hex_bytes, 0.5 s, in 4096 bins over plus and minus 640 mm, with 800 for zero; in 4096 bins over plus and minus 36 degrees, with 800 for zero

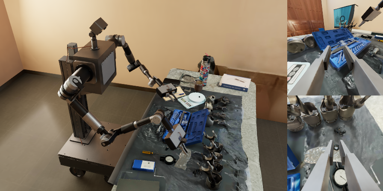R 257 1185 1121, 55 78 -31, -49 0 -87, 10. L 249 1193 1689, 51 17 -85, -86 -1 -51, 25. Base. Head 0 43. Camera 1304, 0 56 83, 100 0 0

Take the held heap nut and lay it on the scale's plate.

7E77DB7BE8837E0770EFF800800800800800800B30800800800800800
